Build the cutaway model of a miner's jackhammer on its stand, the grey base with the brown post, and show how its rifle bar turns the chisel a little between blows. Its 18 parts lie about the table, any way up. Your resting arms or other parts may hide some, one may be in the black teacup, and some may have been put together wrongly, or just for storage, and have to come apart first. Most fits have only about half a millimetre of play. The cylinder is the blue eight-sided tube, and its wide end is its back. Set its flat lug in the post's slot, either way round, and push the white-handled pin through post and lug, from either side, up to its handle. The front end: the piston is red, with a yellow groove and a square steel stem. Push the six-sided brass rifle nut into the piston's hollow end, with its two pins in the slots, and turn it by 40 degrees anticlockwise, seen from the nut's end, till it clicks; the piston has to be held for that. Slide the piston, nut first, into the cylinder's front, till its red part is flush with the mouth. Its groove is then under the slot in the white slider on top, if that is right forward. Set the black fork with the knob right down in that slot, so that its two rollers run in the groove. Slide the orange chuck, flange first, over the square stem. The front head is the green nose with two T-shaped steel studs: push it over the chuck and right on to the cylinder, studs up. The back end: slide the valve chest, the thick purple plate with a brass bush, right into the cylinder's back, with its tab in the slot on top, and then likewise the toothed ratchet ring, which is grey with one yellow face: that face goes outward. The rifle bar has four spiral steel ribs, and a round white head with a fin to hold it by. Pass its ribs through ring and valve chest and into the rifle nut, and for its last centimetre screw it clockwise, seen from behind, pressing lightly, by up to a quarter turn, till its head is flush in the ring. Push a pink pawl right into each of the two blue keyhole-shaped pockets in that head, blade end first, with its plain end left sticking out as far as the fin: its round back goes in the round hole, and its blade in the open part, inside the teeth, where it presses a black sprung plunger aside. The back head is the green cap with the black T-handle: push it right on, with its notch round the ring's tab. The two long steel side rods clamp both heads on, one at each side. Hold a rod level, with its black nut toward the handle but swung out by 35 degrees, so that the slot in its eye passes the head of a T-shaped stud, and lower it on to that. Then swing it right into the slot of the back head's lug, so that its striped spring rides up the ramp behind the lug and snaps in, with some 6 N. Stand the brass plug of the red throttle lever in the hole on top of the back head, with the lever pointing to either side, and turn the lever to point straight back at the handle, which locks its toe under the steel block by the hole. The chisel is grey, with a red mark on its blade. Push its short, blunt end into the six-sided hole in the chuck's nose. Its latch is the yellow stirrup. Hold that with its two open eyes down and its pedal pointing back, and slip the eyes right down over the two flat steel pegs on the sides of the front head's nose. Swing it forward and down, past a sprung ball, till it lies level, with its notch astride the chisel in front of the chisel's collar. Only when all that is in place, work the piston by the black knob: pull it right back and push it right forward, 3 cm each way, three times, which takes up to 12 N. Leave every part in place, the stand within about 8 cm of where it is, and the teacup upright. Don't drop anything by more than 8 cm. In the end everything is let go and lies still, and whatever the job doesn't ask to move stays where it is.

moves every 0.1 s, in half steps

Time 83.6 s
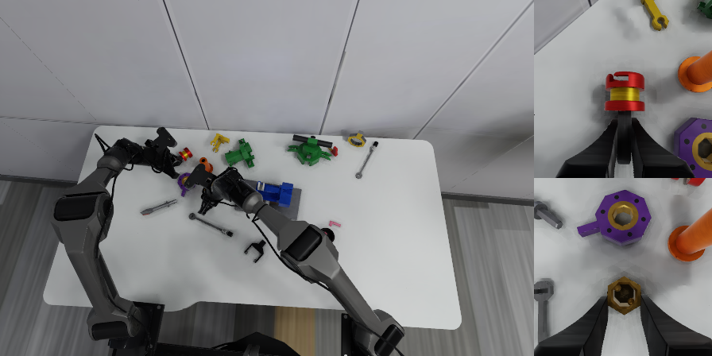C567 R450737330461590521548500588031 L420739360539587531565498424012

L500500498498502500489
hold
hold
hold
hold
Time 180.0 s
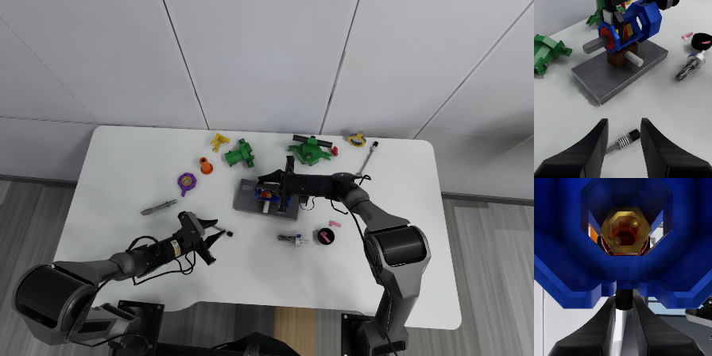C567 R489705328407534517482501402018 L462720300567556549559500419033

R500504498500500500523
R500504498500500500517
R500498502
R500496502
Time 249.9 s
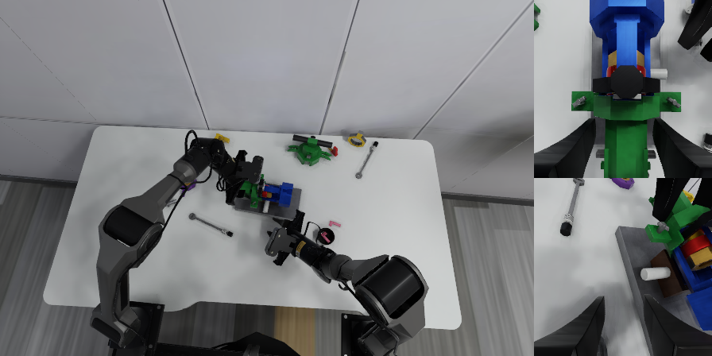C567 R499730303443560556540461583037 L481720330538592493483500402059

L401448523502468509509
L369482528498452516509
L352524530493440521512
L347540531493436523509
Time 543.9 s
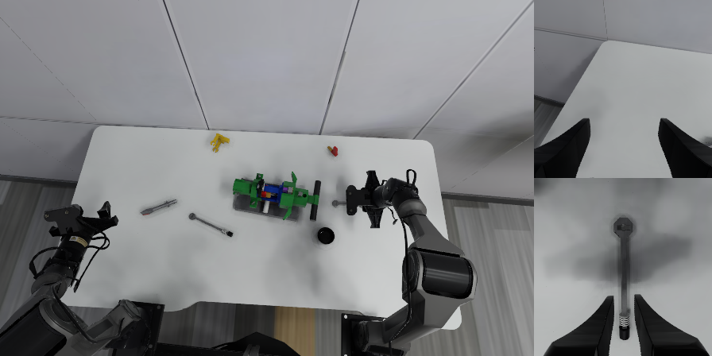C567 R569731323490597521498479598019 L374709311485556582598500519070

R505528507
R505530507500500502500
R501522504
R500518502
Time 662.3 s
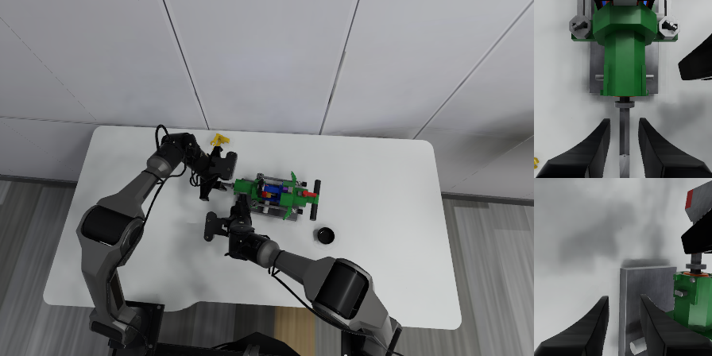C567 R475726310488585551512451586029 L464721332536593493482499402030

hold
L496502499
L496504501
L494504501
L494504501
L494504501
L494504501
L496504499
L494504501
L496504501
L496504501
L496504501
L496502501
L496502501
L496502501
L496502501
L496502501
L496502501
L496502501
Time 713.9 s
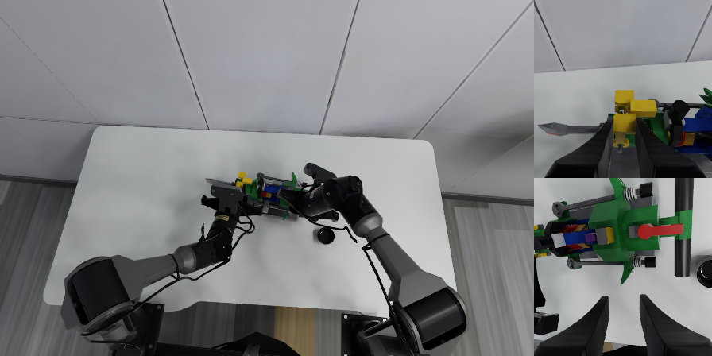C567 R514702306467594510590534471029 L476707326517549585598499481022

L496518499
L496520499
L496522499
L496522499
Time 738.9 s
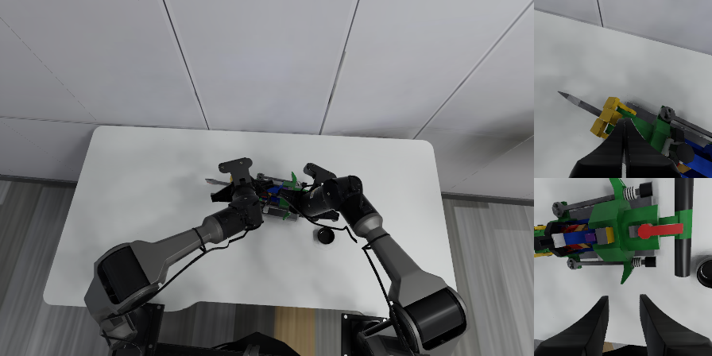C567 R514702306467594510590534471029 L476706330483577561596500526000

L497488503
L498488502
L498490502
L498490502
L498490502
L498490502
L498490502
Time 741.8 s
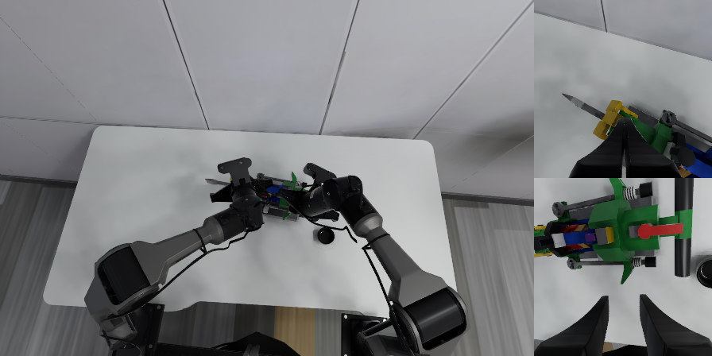C567 R514702306467594510590534471029 L475705330481575563596500528000

L490518500
L489518502
L489516502
L487510503
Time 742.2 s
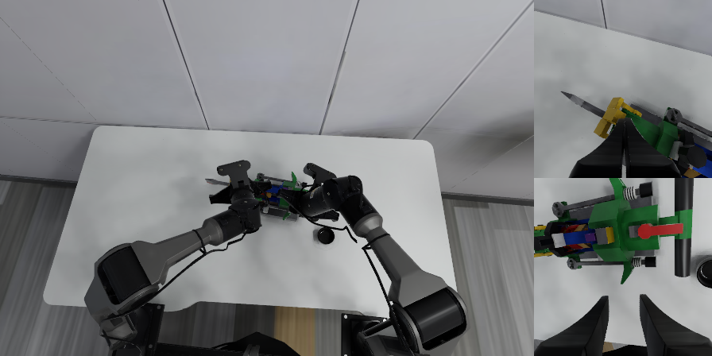C567 R514702306467594510590534471029 L474708330482575563596500527000

L485508505
L485506505
L483504504
L483506504
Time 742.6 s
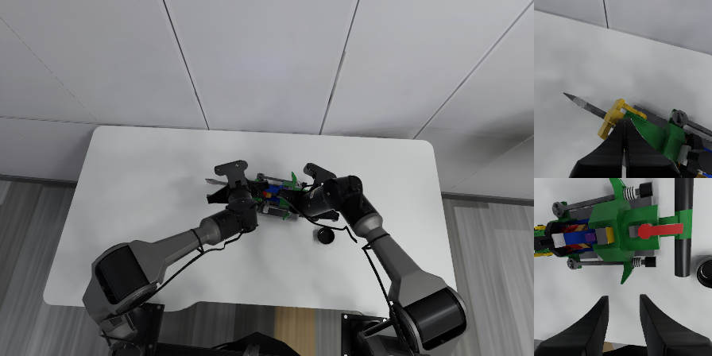C567 R514702306467594510590534471029 L472708330482575563596500527000

L483506504
L483506504
L483506502
L485506503
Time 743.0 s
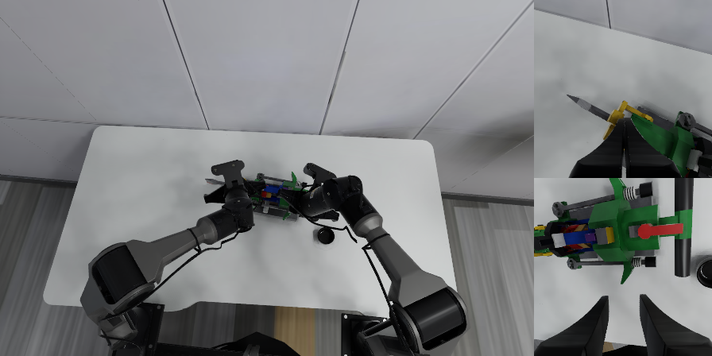C567 R514702306467594510590534471029 L470709330482575563596500527000

L485508503
L485508503
L485508503
L485508503
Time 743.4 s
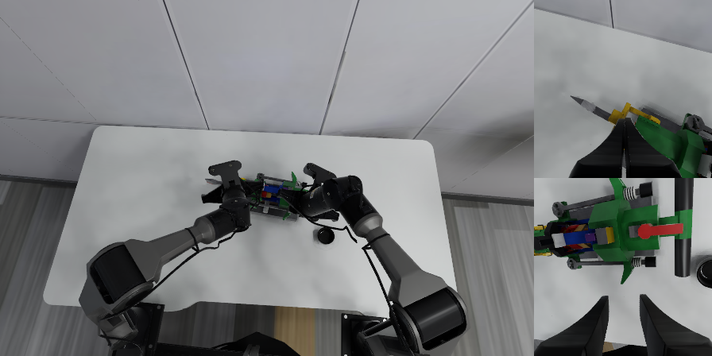C567 R514702306467594510590534471029 L468710331482575563596501527000

L487508503
L487510503
L485510503
L485516501
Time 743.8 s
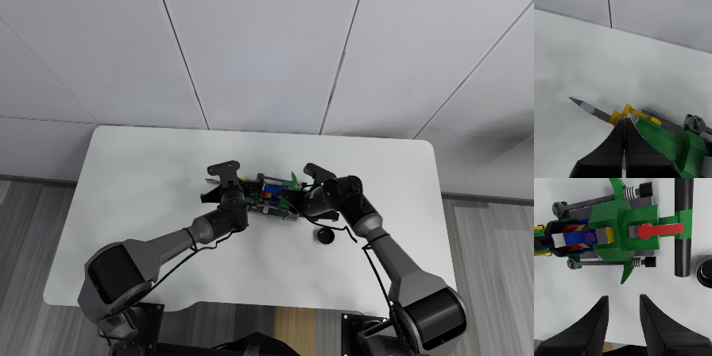C567 R514702306467594510590534471029 L468711331484575564597499526000

L484520500
L484522500
L482524500
L482530500
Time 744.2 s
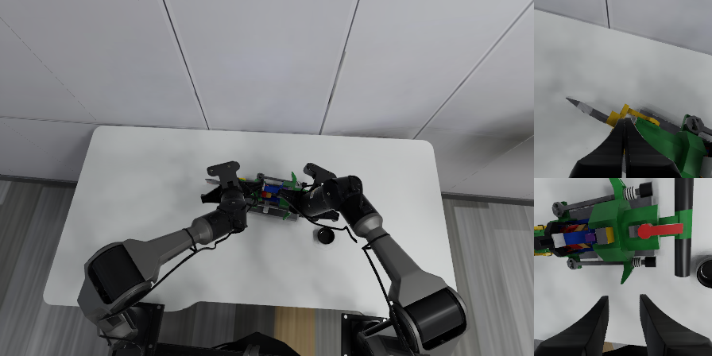C567 R514702306467594510590534471029 L469712332485575565597497525000

L480530498495498503500
L480528498495498505500
L480526498495496505500
L478526497495496505500
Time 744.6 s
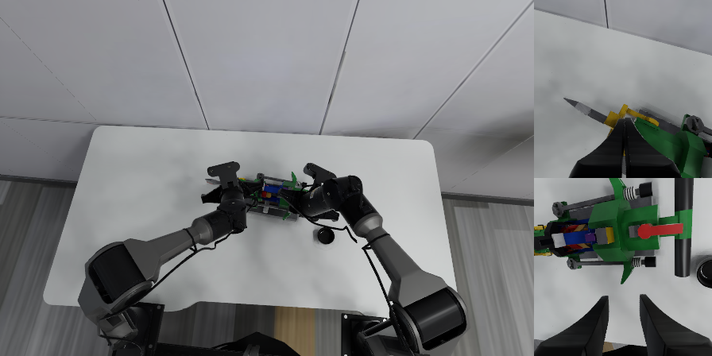C567 R514702306467594510590534471029 L469712332486574565597497525000

L478524497495496505500
L478524497495496505500
L478524497495496505500
L478524497495496505500
L478524497495496505500
L479524495495496505500
L478524497495496505500
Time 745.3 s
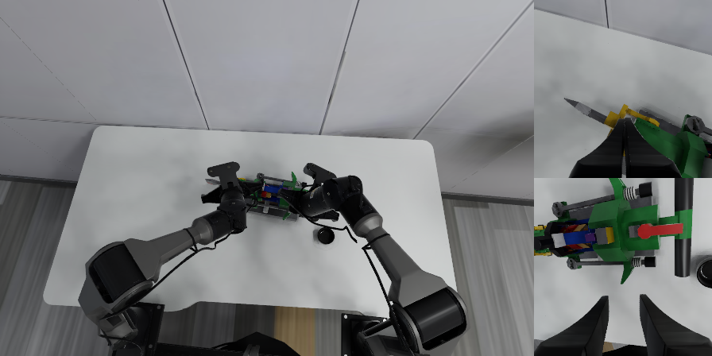C567 R514702306467594510590534471029 L469713332486574565597497525000

L480522498495498505500
L480520496495496505500
L480520496495496505500
L480520496495496505500
L480520496495496505500
L480520496495496505500
L480520496495496505500
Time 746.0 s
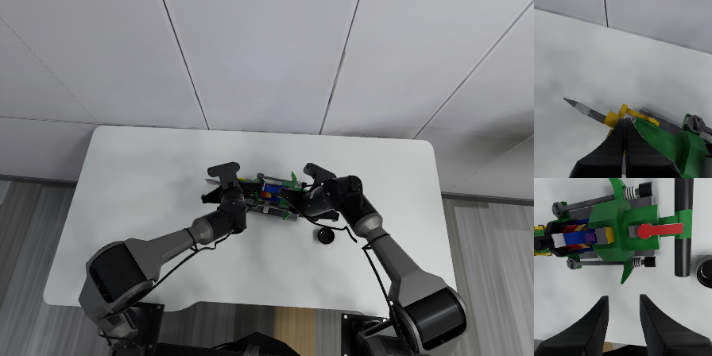C567 R514702306467594510590534471029 L469714332486575565597497525000

L480518496495496505500
L482510498497496503500
L482504500497496503500
L482504500497496503500
L482504500497496503500
L482504500497494503500
L482504500497494503500
L482504500497494503500
R498490465503496495500 L482502500498494502500
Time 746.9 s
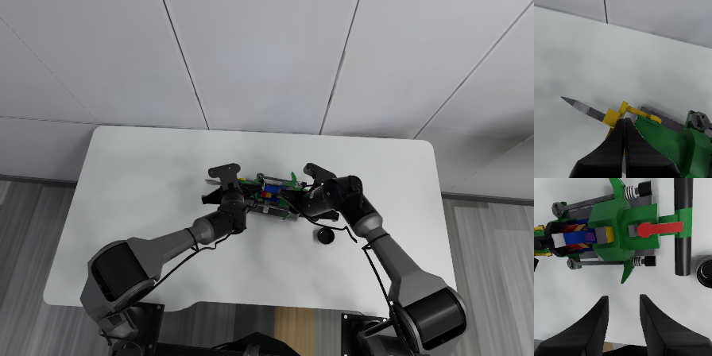C567 R514702306467594510590534472029 L469715331486575564597498524000

R497478432506492491500 L482502500498494502500
R469490399520484486500 L482502500498494502500
R444506385532478485500 L482502500497494503500
R453522409548470486500 L482502500497494503500
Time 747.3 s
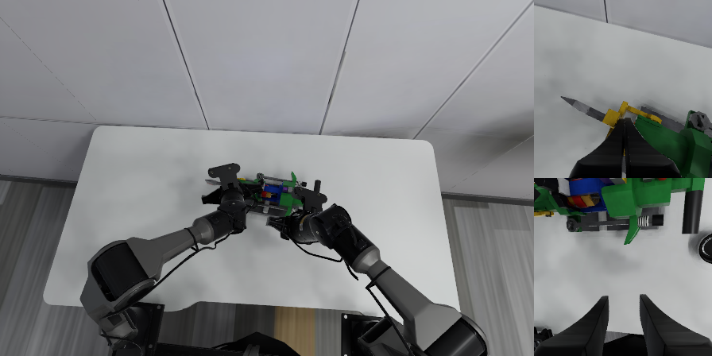C567 R508701289473595517594530485029 L469715331486575564597498524000

R476526443558466490500 L484502500499494504500
R504524480563460494500 L502470474500502502514
R518522502563456494500 L522438448502510502508
R532522524563452494500 L555424439505530503527
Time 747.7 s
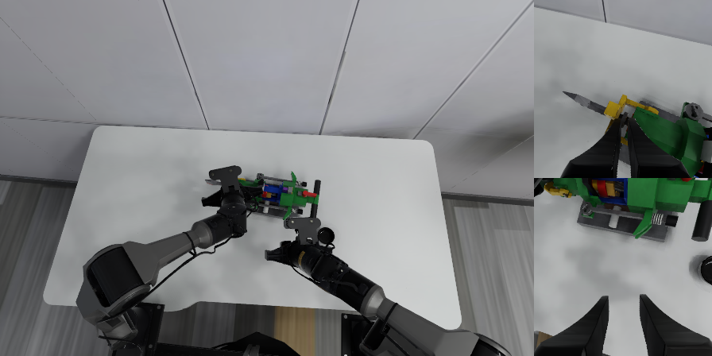C567 R509706284472588538596526511029 L470713329487576564598499522007

R539524537561450491500 L584424445508548500523
R552530544558446486500 L619426453511566496525
R563536547555444482500 L633426454514572493513
R571542530547444482500 L604442466510554492507
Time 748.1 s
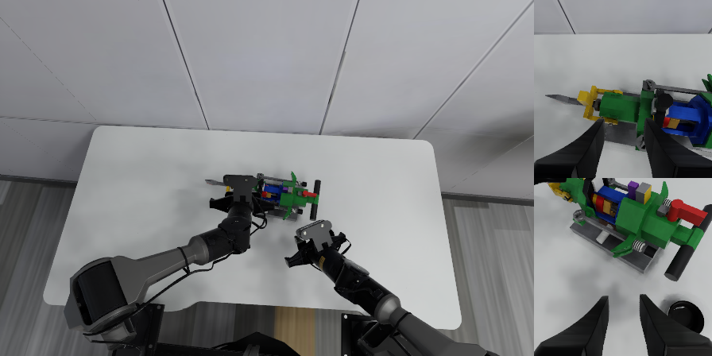C567 R521713292464574557589508545029 L482704320502574568600503494040

R545528510529458490500 L570456481508534490500
R546538494518458492500 L543464491507518489500
R550544476511462498500 L534466493507510489500
R559550458507460504500 L530466494506510491500
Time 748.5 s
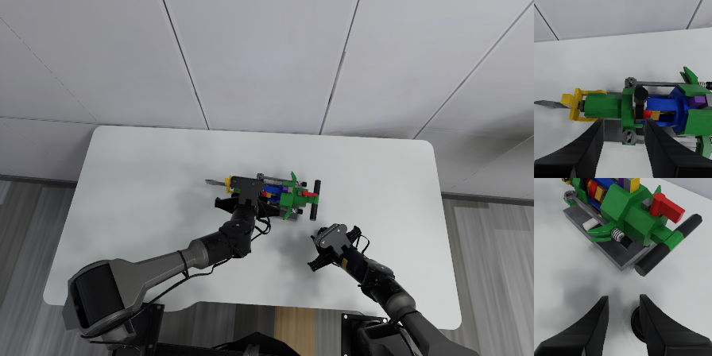C567 R532719293456569558579499562029 L485703319507573568599503487041

R530534460503470505500 L530466496506510491500
R503516470501478504500 L531468497506510491500
R491506484499488504500 L530468496507508489500
R494504490497496503500 L531468497507508489500
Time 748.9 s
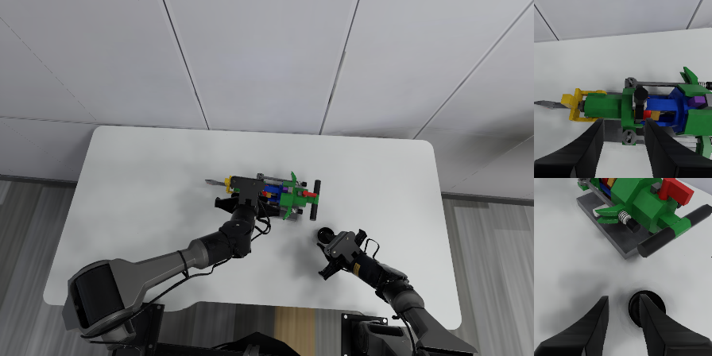C567 R535721290449567554572498570029 L485703319507573568599503486041

R494506490 L531468497507510489500
R492506490 L530468494507510489500
R492506490 L530468494504508491500
R494506490 L528468494504508491500
R494506490 L530470494504508491500
R494506490 L532470495505508489500
R494506490 L532470495505508489500
R494506490 L532470495505508489500
R494506490 L532470495505508489500
R494506490 L532470495505508489500
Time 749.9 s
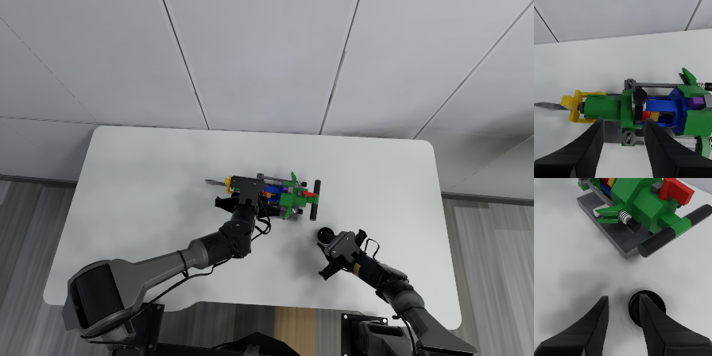C567 R535721290449567554572499570029 L485702319507573568599503486041

R494506490 L526472496504508491500
R492506490 L526474496504508491500
R492506490 L526474496504508491500
R494504492 L524476495504506493500
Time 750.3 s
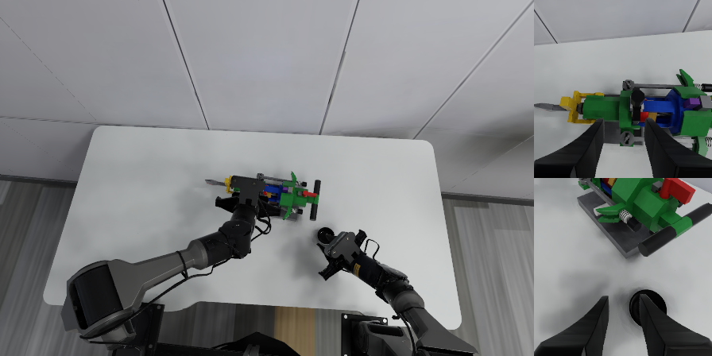C567 R535721290449567554572499570029 L486702319508572568599502486041

R495504493 L522478495504506493500
R495504493 L521478497504506493500
R494504492 L523478497504506493500
R494504492 L521478497504506493500
R494504492 L521478497504506493500
R494504492 L521478497504506493500
R494504492 L521478497504506493500
R495504495 L521478497504506493500
R497504495 L519480496503506495500
R497502495 L515486497503504497500
R497502495 L508492500
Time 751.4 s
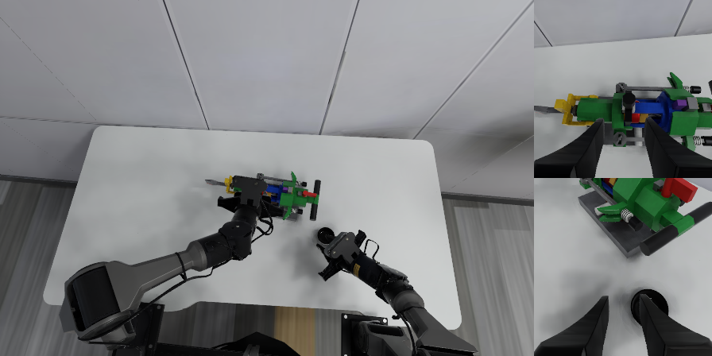C567 R535721289448567553572499570029 L488700319512571569599500484041

R495502495 L504496499
R495502495 L504496501
R497502495
R497502495
R497502497
R495502495
R497502495
R497502495
R497502497
R497502495
R497502495
R497502495
R497502495
R497502495
R497502497
R497502495
R497502497
R497502497
R497502497
R497502497
R498502498
R498502498
R498502498
R497502497
R497502497
R498502498
R498502498
R498502498
R497502497 L504514511500500500487
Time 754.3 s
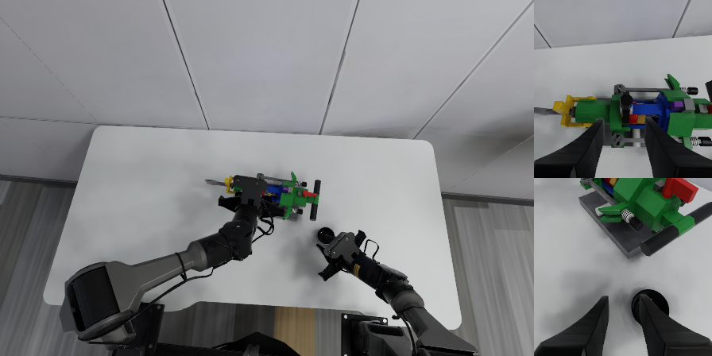C567 R535721289448567553571500570029 L489699319512571569599499483039

R497502497 L507526524500500500487
R498502498 L505524522500500500493
R498502498 L504528526
R498502498 L504528526
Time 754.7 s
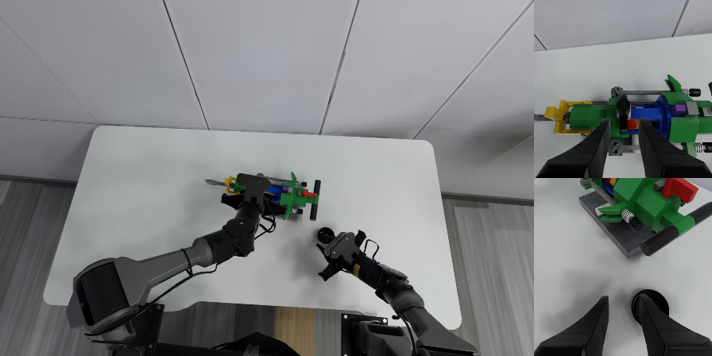C567 R535721289448567553571500570029 L490702322513571570598501482029

R497502497 L506528526
R498502498 L502522519
R498502498 L500518516
R498502498 L501516515
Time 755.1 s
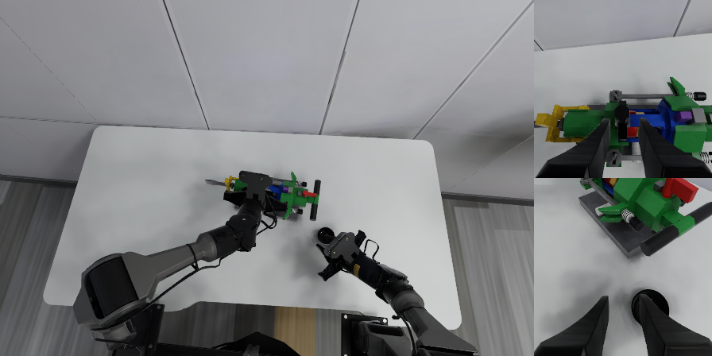C567 R535721289448567553571500570029 L491705324513571570598501481029

R497502497 L500518516
R497502497 L500518516
R497502497 L500518516
R498502498 L500518516
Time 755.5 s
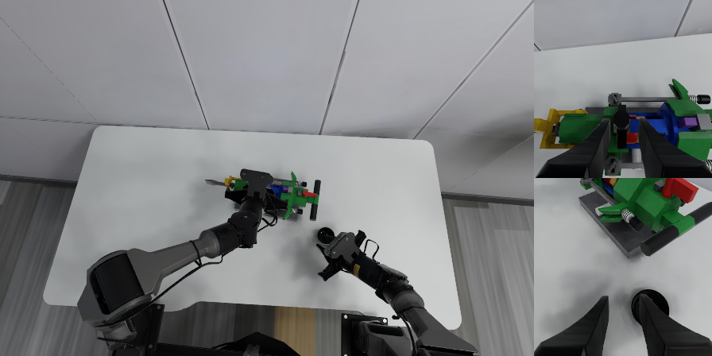C567 R535721289448567553571500570029 L491707326513571570598501481029

R498502498 L499516512
R498502498 L498512510
R498502498 L499508506
R498502498 L497506505
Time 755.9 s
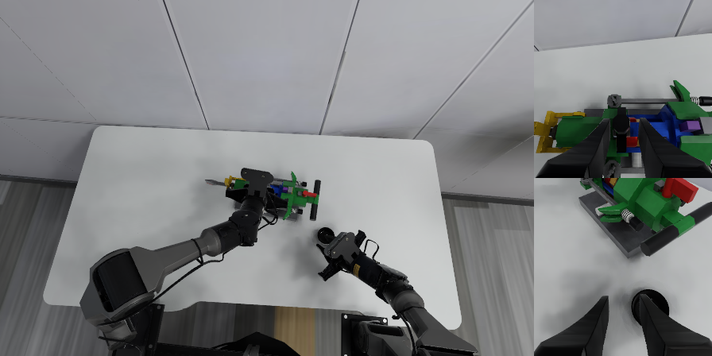C567 R535721289448567553571500570029 L492708327513571570598500481029

R497502497 L497506503
R497502497 L497508503
R497502497 L497508503
R498502498 L497508503
R498502498 L497508503
R498502498 L497508503
R498502498 L497506503
R498502498 L498504502
R497502497
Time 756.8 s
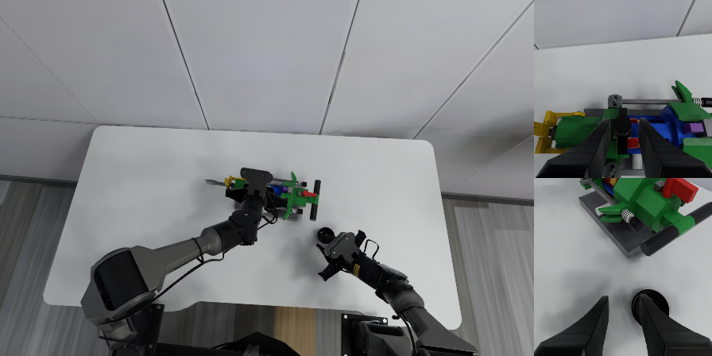C567 R535721289448567553571500570029 L491708328513571569598500482029

R497502497
R497502497
R498502498
R498502498
R498502498
R498502498
R498502498
R497502497
R497502497
R498502498
R498502498
R498502498
R497502497 L500500500500502500470
R497502497 L500500500500502500470
R498502498 L500500500500502500484
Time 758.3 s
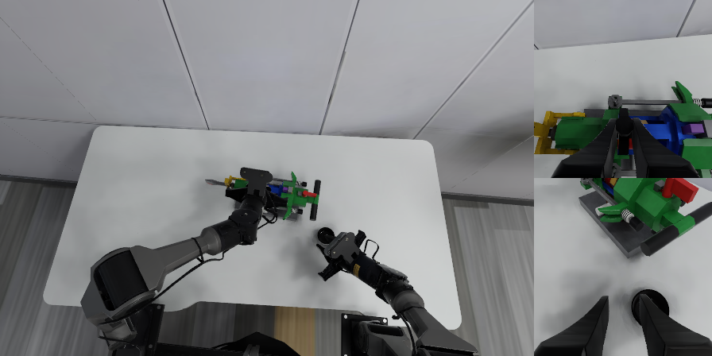C567 R535721289448567553571500570029 L491708328513571570598500482016

R498502498 L500500498500502500485
R498502498 L500500498500502500485
R497502495
R497502497
R498502498
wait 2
R497502497
R497502497
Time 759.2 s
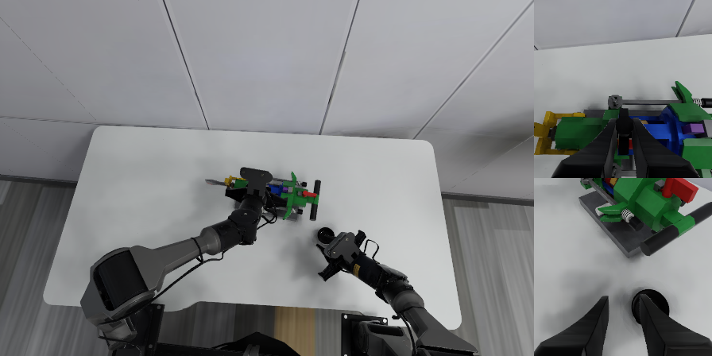C567 R535722289448567553571500570029 L491708328513571570598499482016

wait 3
L515498495500502498490
L531496491499504496490
L541494489499506494490
L555492484500508492490
L566492480500510490490
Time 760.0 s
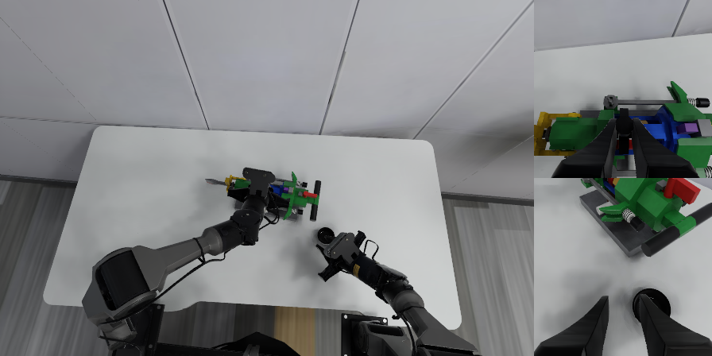C567 R534722289448567553571500570029 L493708328514570570598500480016

L571490477501510488490
L579490475501512486490
L591488471500514484490
L597486469499518479490
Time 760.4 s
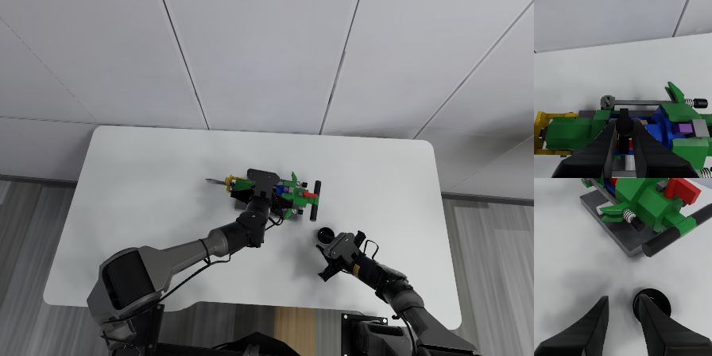C567 R534722289448567553571500570029 L495708327511570571598503482016

L606484466499520477490
L609484463497522475490
L602484464497520475490
L600484465497522475490
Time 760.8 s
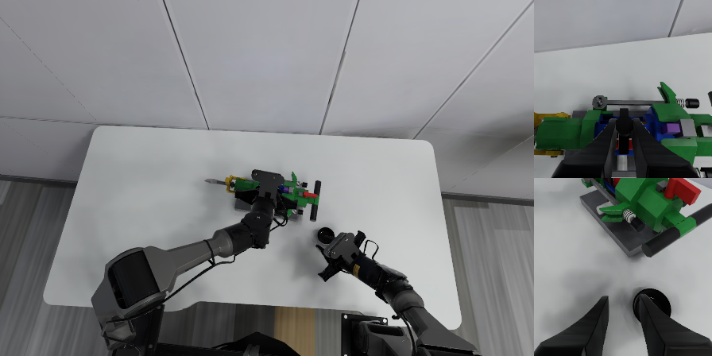C567 R534722289448567553571500570029 L498708327512570571598502481016

L602482464497522475490
L605482462497522475490
L607482461500524473490
L605480460500524473490
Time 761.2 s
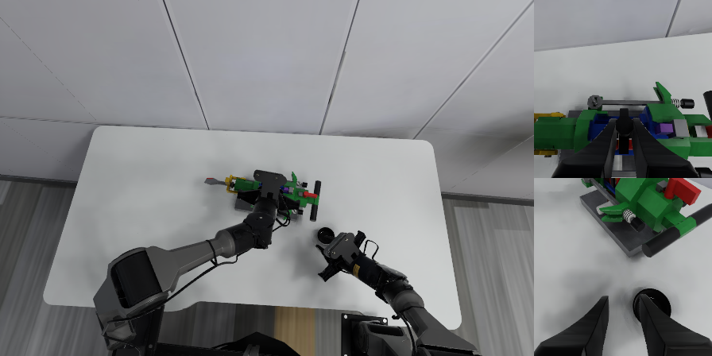C567 R534722289448567553571500570029 L499708327512570570598501482016

L607480461499524475490
L605480460499526475490
L605480460500526473490
L605480460498526473490
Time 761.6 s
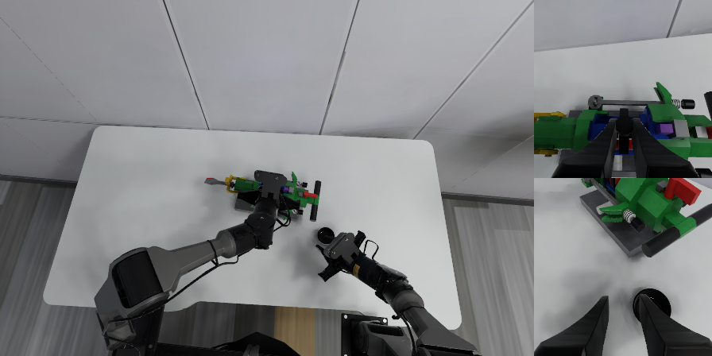C567 R534722289448567553571500570029 L499708327512570571598502482016

L605480460498526473490
L605480460500528473490
L605480460500528473490
L605480460498526473490
L605480460498526473490
L605480460500528473490
L605480460500528473490
L590484465497524475490
L574486470499520479490
L561488475498518481490
L546492478498516483490
L533494483497512485490
L520496486498508489490
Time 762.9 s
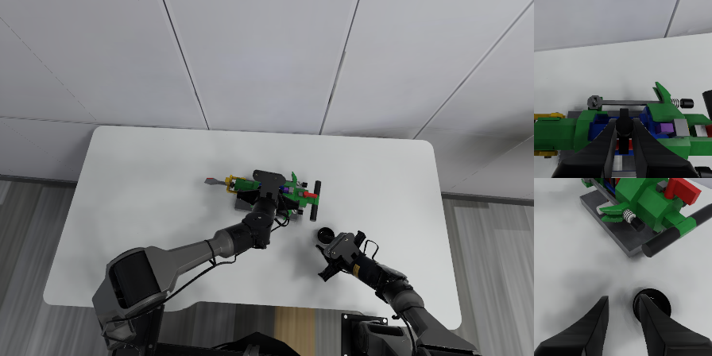C567 R534722289448567553571500570029 L499708327514570570598500480016

L506500491498504491490
L491502494497500495490
L480504500498498500490
L466506505498494502490
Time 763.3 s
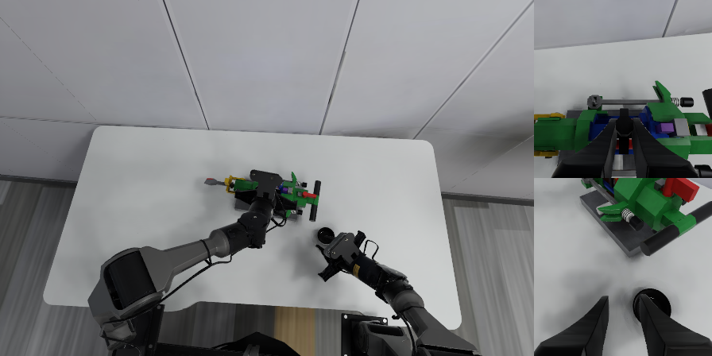C567 R534722289448567553571500570029 L498708327516570570598498479016

L455508508499490506490
L446510510498490508490
L440512513497488512490
L433516516497486514490
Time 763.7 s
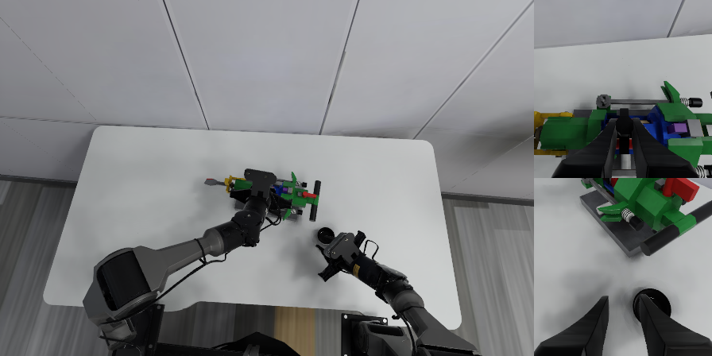C567 R534722289448567553571500570029 L494708327516570569598497480015

L426518518498484516490
L419518521498482516490
L431518517498484516490
L431520517498482516490
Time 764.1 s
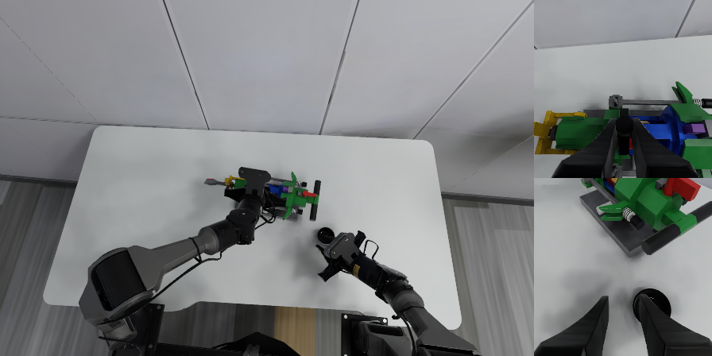C567 R534722289448567553571500570029 L491708328514571569598498482015

L424520520498480518490
L417522522498478518490
L417522522498478518490
L411522523498476520490
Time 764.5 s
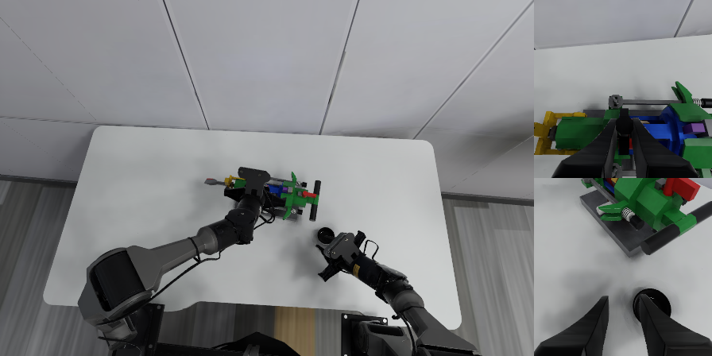C567 R534722289448567553571500570029 L491708328516571569598497481015

L406524524497476522490
L400524527497474522490
L395526528497472524490
L391526529499472524490
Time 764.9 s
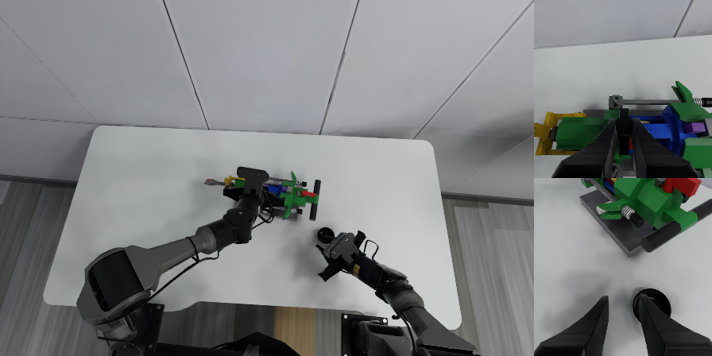C567 R534722289448567553571500570029 L490708328516571569598496480015

L391526529498472526490
L393526527498470526490
L393526527498470526490
L393526527498470526490
L393526529498470526490
L393526527498470526490
L393526527498470526490
L393526527498470526490
L393526527498470526490
L393526527498470526490
L393526527498470526490
L409524523499474524490
L424520520499476522490
L437518515498478520490
L452516512498482516490
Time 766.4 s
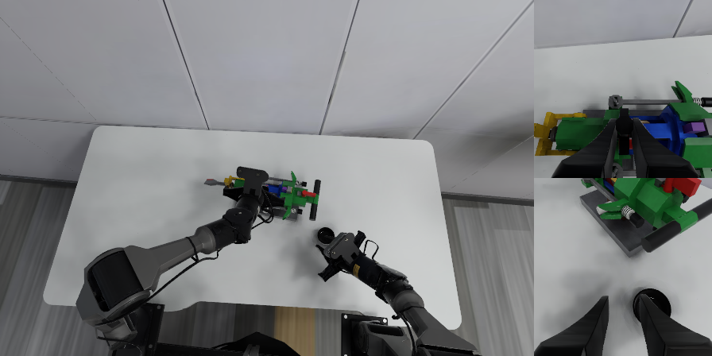C567 R534722289448567553571500570029 L490708328517571569598496480016

L466514507499484514490
L481512504499488512490
L494510501500490510490
L505508497499492506490
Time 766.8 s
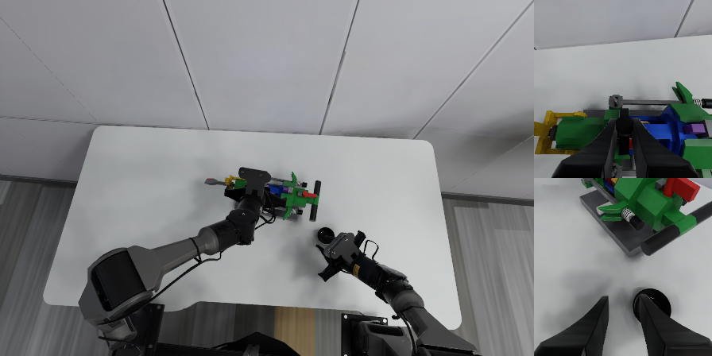C567 R534722289448567553571500570029 L491708328514570570598498481016

L518504494500496502490
L529502490500500500490
L542500487499504496490
L553498483499508494490
